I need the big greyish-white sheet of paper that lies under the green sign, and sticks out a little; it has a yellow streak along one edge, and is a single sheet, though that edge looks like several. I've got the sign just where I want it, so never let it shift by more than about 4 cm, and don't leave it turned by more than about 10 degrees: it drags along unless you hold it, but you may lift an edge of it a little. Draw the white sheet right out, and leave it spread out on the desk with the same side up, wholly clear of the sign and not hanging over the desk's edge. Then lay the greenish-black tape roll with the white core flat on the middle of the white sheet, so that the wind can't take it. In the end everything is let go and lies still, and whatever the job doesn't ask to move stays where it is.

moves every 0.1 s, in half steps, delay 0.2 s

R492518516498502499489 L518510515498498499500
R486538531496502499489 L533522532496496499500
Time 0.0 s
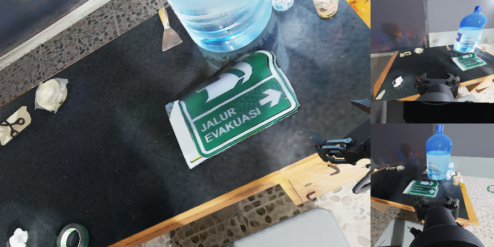C557 R505658320458560567585500553090e564588184 L347656267497560580600499505089e390612131

R479538533498500499481 L550524544496496499488
R480532531498500499487 L553526547494496498488e468524522
R481530527498500499492e526522550 L556524549495496496492e412492512
R483530528498500499487e527516553 L555526546494498498491
R482534525498500499488 L559532543494498500493
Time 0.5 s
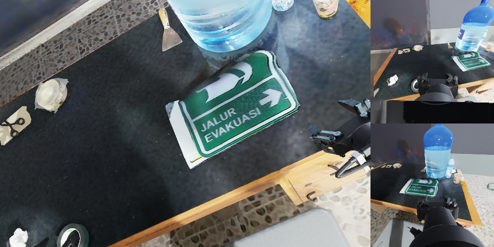C557 R503666326460563567586500551070e568595192 L356662276493564577599499511078e385617135

R483532528498502499492 L557530543494498498495
R483532528498502499486e518520554 L559530543493498497491e403516566
R483530528498500499488e521514557 L552532545494496500492e413528578
R484534526496498499492 L553530546494498500495
R485532529498500499486 L554532544494498498491
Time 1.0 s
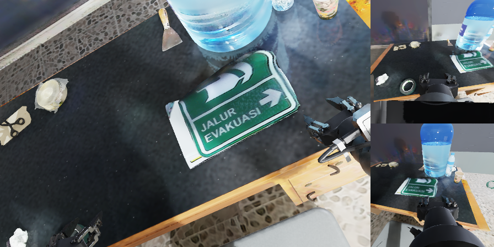C557 R499674333462564567587500550051e572601204 L368670287489568573599498516066e360618147

R485532529498502499488 L551530547494496498492
R486532527496502499492e511514555 L552532545493496497495e479548590
R485530529498502499486e515508561 L551530547494496500491e490546590
R482530530499500497488 L551530547496496500492
R483532528499500497492 L553532546494496498495
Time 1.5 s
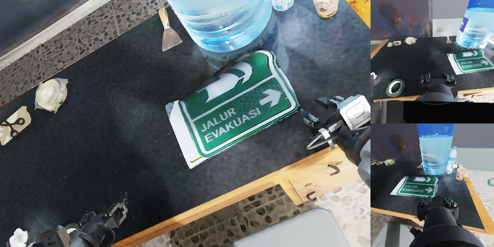C557 R496682339464566565588501548034e574607216 L381678298487572568598498521055e352631168

R484530530498500499487 L550532544493494497491e521542581
R487532529498502499489e500516551 L547532545494494500492e524538579
R486530531498502499492e499514553 L547530545496496500495
R485530529497500497492 L548534544494496498491
R486528533499502497494 L545534545492494499492
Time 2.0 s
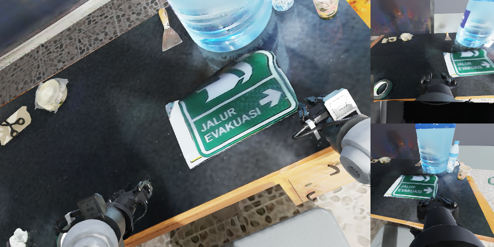C557 R492690346465568565588501547015e573612227 L394685310484576563597499526042e358642188

R484526532 L545534545492494499495e523518581
R484528532498502499495 L539536549494496500492e507506584
R484528532 L526536555495496502492
R484522532 L525536548494494500495
R489516519 L515526529496496500500e496494552
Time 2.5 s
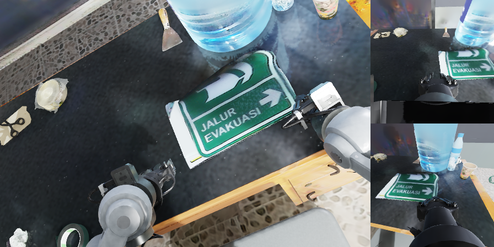C557 R489698354467570564589500546000e570619236 L405693322482579558595499530030e367648206

R490514515 L501522526496498500500e473486550
R491514514498500499500 L491520531
R493514514e478526502 L491520529
R493510512e477526498 L499518519498498499500e480486537
R494508511 L498514516e472480541
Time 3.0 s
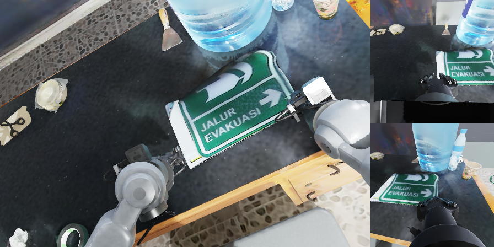C557 R486702358467570563589499546000e566624240 L407700330481581555594500533027e367647218

R496506509 L491508518
R497506507498502499500 L494510511
R496508505 L496508509497498501500
R495504507 L498508510e480482531
R496506505e485516494 L500506511e475478533
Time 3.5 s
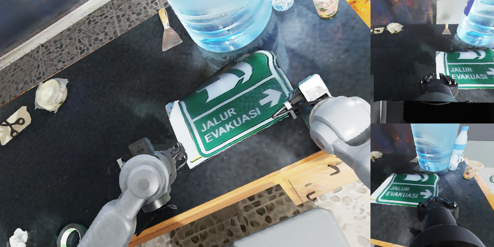C557 R485703361468571563589500545000e562628240 L407703334481582554594500534027e364645224

R497506503e484516492 L491504512
R497502503 L496504505
hold
hold
hold
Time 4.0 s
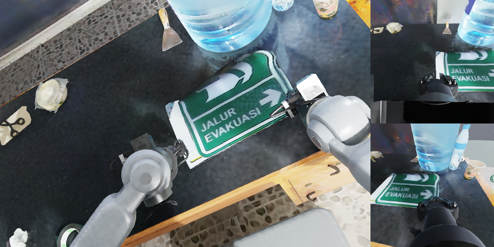C557 R484704361468571563589500545000e560630240 L407704336480582554594500534027e362643229

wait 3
R499512508 L498512506
R497520514 L496520511
R494522511 L494520511
R493516508 L495516509e487488517
R494510504e480518490 L496508505e483486517
R495508502e480518486 L492506504
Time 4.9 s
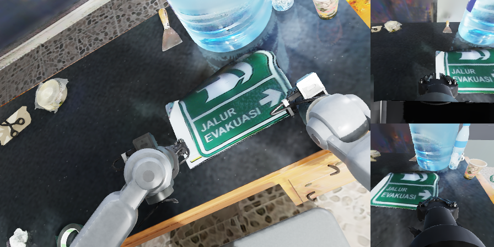C557 R485707364469571563589500545000e558632241 L407707338481582553594500534027e362642230

R497510501 L495510502
R499514502 L497514501
R499512504 L497512503
R496512500e484514492 L499512502e492492510
R497512497e481514487 L499508502e489490511
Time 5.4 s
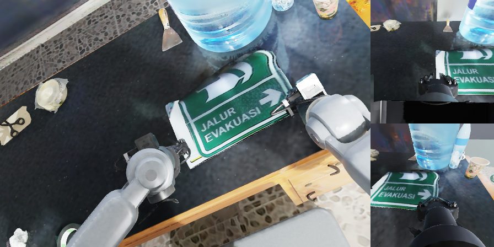C557 R484710365468571563589500545000e555634240 L406710339480582553594500534027e360641232

R498510495 L496506499500502500474
R498510493 L497504497498500499474
R500510494 L493504495497500501485
R500510494 L497502497499500502492
R500508494 L497504497499500502492
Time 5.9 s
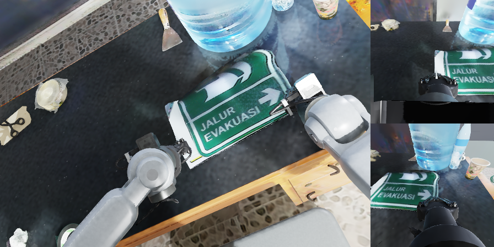C557 R484710366468570564589499545000e553636240 L406710339481582554594499534009e359639234

R500508494 L496502499500500500492
R500508494 L496502499
R500506496
R500506496
R500506496
R500506496
R500506496
R500506496
R500506496
R501506496
R500506496
R500506496
R501506496
R500506496
R500506496 L491498496
R501506496 L481496493
R502506494 L470496489
R500506494 L468496488
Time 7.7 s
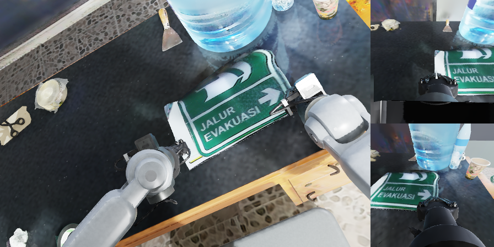C557 R483710366468570564589499545000e553636240 L405710339481582554594499534009e358639232

R500506496 L457494484
R501506496 L446494480
R501504496 L438496477
R501504496 L442496478
R501504496 L442496478
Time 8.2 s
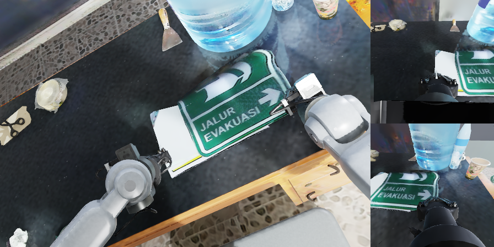C557 R483710366468570564589500545000e553636240 L391710334480582554594500534009e349635226

R501504496 L440496478
R501504496 L440496478
R501504496 L442496478
R501504496 L442496478
R501504496 L441496480
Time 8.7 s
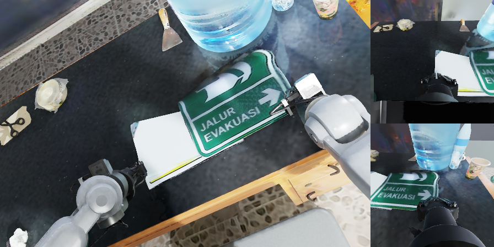C557 R483710366468570564589500545000e553636240 L374710328480582554594500534009e338629216

R501504496 L439496479
R501504496 L441496480
R501504498 L441498480
R501504498 L441498480
R501504496 L443498481
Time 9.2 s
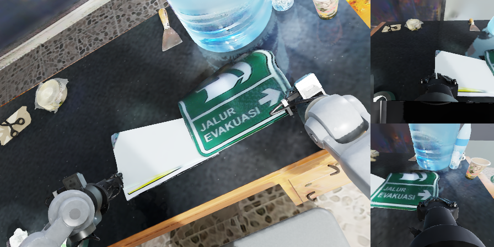C557 R483710366468570564589500545000e553636240 L357710321481582554594500534009e330621208

R501504496 L466498489
R501504498 L475498493
R501504498 L477498493
R501504496 L471498491
R501504496 L479498494
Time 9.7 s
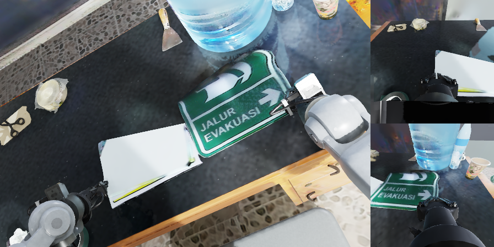C557 R483710366468570564589500545000e553636240 L345710317481582554594500534008e325614202

R501504498 L486498497
R501504498 L489498500
R501504496 L491498501
R501504496 L492498499
R501504498 L494498500
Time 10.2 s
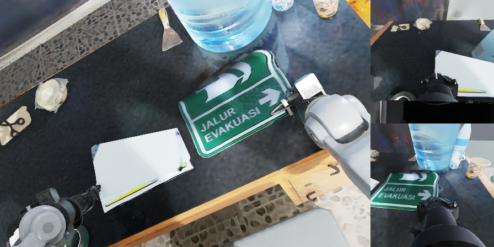C557 R483710366468570564589500545000e553636240 L339710315481582553594500534008e323611200

R501504498 L493498502
R501504496 L495498502
R501504496 L497498503
R501504498 L503498503
R501504498 L505498504
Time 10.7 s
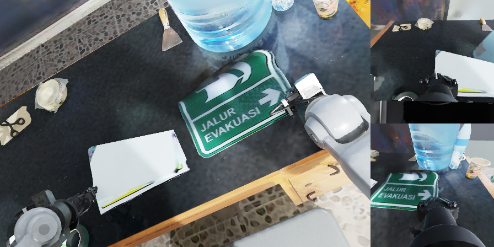C557 R483710366468570564589500545000e553636240 L337710314481582553594500534008e323610199

R501504496 L507498505
R501504496 L507498505
R501504498 L507498505
R501504498 L505498504
R501504496 L505498504
R501504496 L503498503
R501504498 L503498503
R501504498 L503498503
R501504496
R501504496
R501504498
R501500498 L500500500500500500533
R501496496 L500500500500500500533
R501480496 L500468500500500500525
R501464498 L501438498500500500507
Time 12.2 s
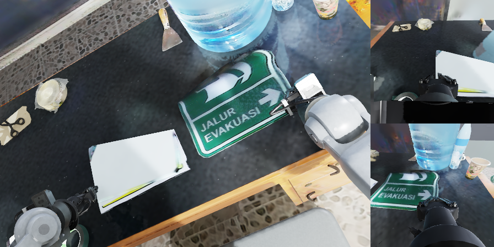C557 R483710366468570564589500545000e553636239 L337710314481582554594500534023e322609198

R503442497 L494442476501510503500
R505420498507498503500 L494464449502520501500
R504424501509498504500 L493488438497520501500
R511432487509498504500 L494498436497520501500
R516428474511496504500 L495500432500522500500
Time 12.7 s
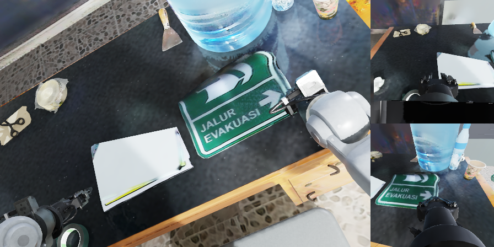C557 R485703362468572562589501546000e557633236 L336700308485582556597500526039e319599192

R519426467509496504500e562434472 L489506421497524501500
R522430465509496504500e566424478 L491508422497524501500
R522432463511494500500 L490506424497524501500
R522436459508494501500 L491506422497524501500
R519436456507494503500e544422463 L490506424500524500500
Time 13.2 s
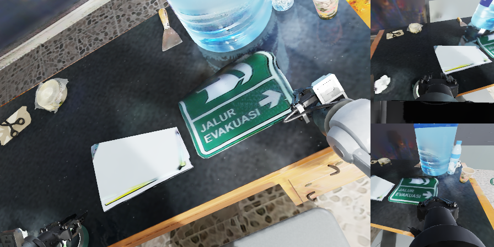C557 R490689352464567565588501548000e567621228 L335700291498582558600500504039e316583182

R522438457507496503500e542416462 L489508421498524499500
R519442454506496500500 L485508420497522501500
R520442452508496501500 L486504452497512503500
R520442452507496503500 L492506480
R521450455506498502500e503436441
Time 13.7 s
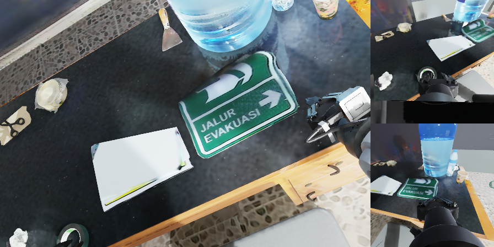C557 R496677340461565566586501551000e576604217 L334700273510582557598500482039e316570177

R512460474e503454465
R506466479
R504462484506498502500
R504462484507498503500
R504468489506498502500
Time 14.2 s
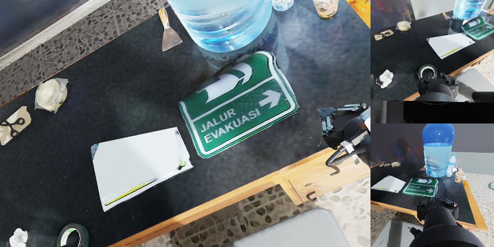C557 R501670330460563566585501552000e576592205 L333701272510582556598500482039e316569177

R501472492
R499472497506498502500
R496472499507498503500
R498474499506500500500
R496474499
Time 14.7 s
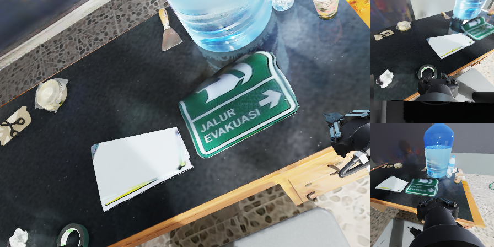C557 R503667325458562566585501553000e574586198 L333701272510582556598500482039e316569177

R494474500506498502500
R495476502506498502500
R495480507
R493480508
R490480509
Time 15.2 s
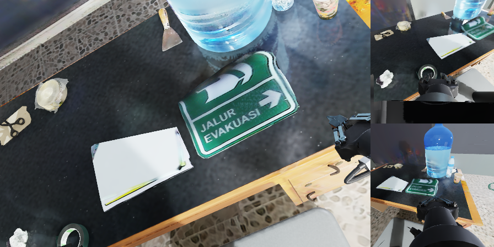C557 R504666323458562566585501552000e573584195 L333701272510582556598500482039e316569177

R490480509
R490480509506498500500
R490480509
R493488506
R496492505
R499494504
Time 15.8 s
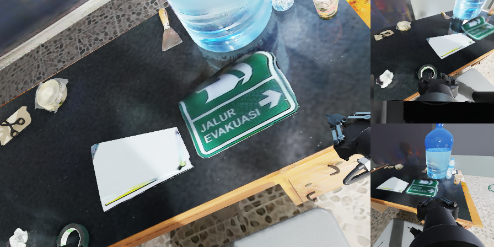C557 R503664324458561567585500553000e573584195 L333701272510582556598500482039e316569177

R499496502
hold
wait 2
L501512515
L501524530
L502530529
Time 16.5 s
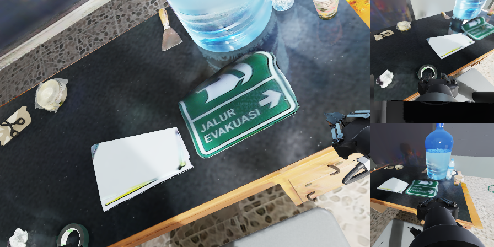C557 R503663324458560568585500553000e573584195 L333701272510583556598500482039e316570177

L497530518
L495528507
L497526503
L498516499500498500460
L500506500500500500460
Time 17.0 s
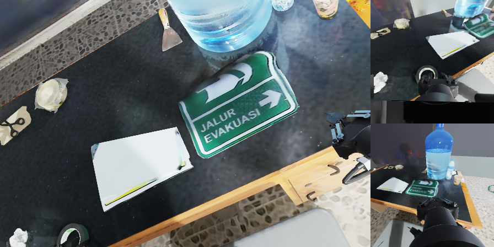C557 R503663324458560568585500553000e573584195 L334708277510582556598500482039e316578180

L501502498500500500474
L501502498500500500486
L501502498501500498486
L501502498501500498486
L499490497
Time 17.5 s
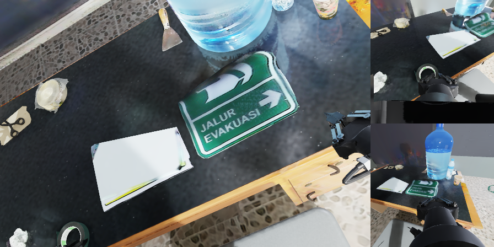C557 R503663324458560568585500553000e573584195 L333709277510582556598500482016e316579180

L501478498
L500456500
L502442505
L501458509
L504484508
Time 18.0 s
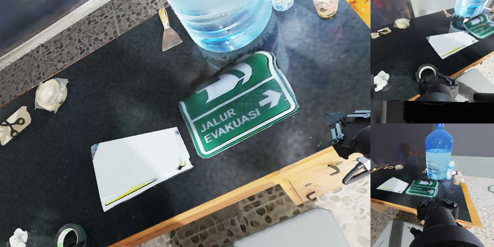C557 R503663324458560568585500553000e573584195 L333705275510583555598500482016e315575179

L503496503
L501496503
L501496503
L501496503
L500498504
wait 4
L513496516
L529494532500504500490
L544492548500508500490
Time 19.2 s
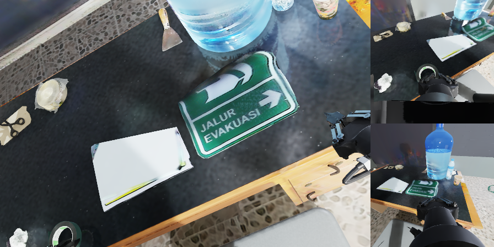C557 R503663324458560568585500553000e573584195 L334701277510582556598500482016e315573178

L548490554502508501490
L533492538
L532496535500506500490
L539498544499508502490
L548492561502508501490
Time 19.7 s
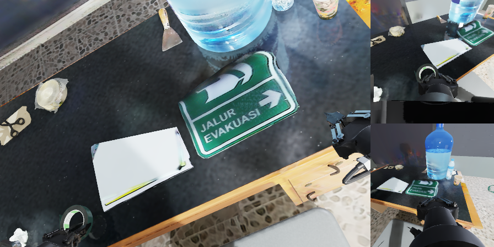C557 R503663324458560568585500553000e573584195 L343700287513582555597500477016e316581182

L547496556500508500490
L545496557502508501490
L544498555502506501490
L544500555500506500490
L545500555500508500490
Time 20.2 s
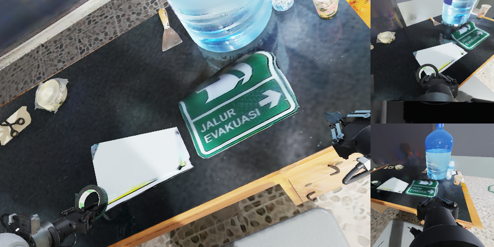C557 R503663324458560568585500553000e573584195 L355699300517582554595500470016e317592189

L543500557502508501490
L544504553500506500490
L545506551500506500490
L544504553500508500490
L539514549499508502490
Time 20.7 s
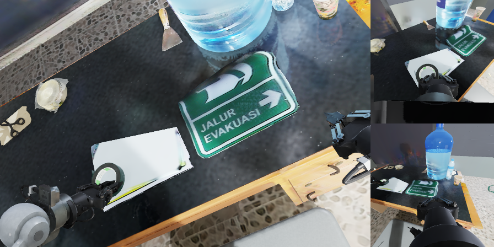C557 R503663324458560568585500553000e573584195 L368699314521582553593500464016e320604200

L533520542
L529524530497504501490
L521520525e502498546
L512512519500502500490e497486537
L504516512
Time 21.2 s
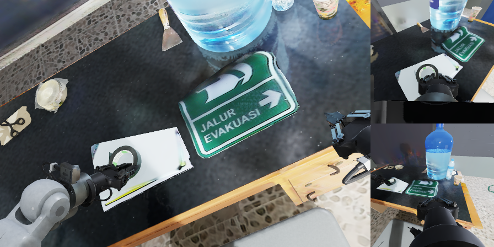C557 R503663324458560568585500553000e573584195 L378702325524582552591499459016e324612211

L504522506
L506522502
L504516501499502502490e497490520
L504516501e493484523
L500514504
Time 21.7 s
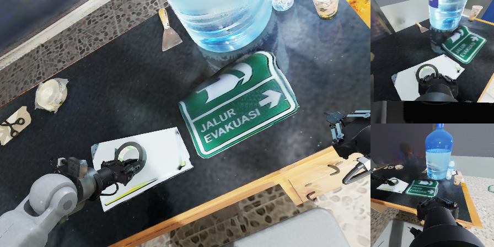C557 R503663324458560568585500553000e573584195 L380706328524582552591499458016e324611217

L501514503
L504514501
L502510501e496488516
L500506500e495486513
L496502500
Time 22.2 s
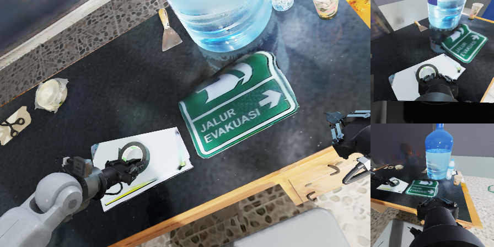C557 R503663324458560568585500553000e573584195 L381709329525582552591500458016e324610221

L496504499
L499504497
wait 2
L499502497500500500522
L499500497500500500522
L499500497500500500517
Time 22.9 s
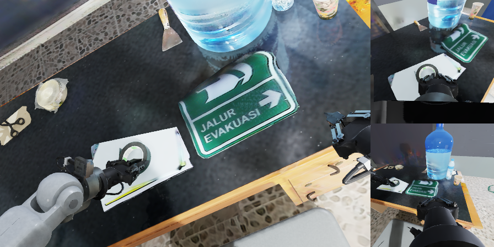C557 R503663324458560568585500553000e573584195 L381709329524582552591500457017e324609222

L500500500
hold
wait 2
L499484497
L499466497
L495448496
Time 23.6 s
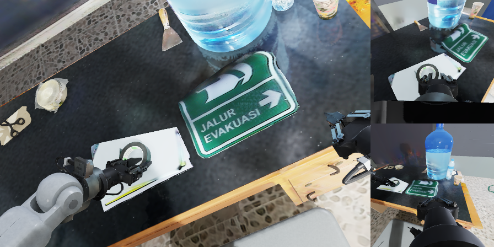C557 R503663324458560568585500553000e573584195 L381709329524582552591500457036e323608222

L493438495
L474432473e470442467
L456426452e462426447
L444428443
L450430439
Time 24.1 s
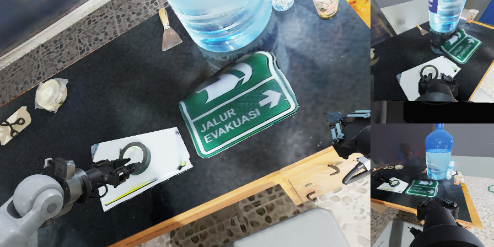C557 R503663324458560568585500553000e573584195 L376695324524582552591500458036e318599215

L450432439
L447430442
L471456470
L493484495
L506498502
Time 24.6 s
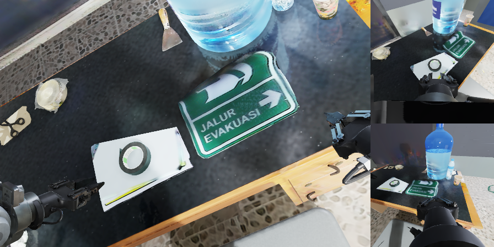C557 R503663324458560568585500553000e573584195 L362679309524582551591500458036e313583197

L502498501
hold
hold
hold
hold
